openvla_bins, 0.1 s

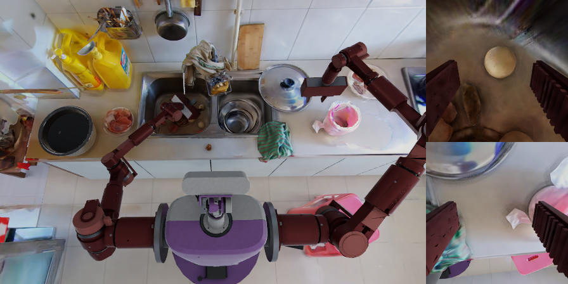R 468 -195 1156, 11 29 95, 99 -2 -11, 58. L -95 -211 1502, 47 -13 87, 65 72 -25, 55. Camera 1221, -1 -32 -95

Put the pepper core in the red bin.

86 131 136 130 129 127 159 128 128 128 128 128 128 154
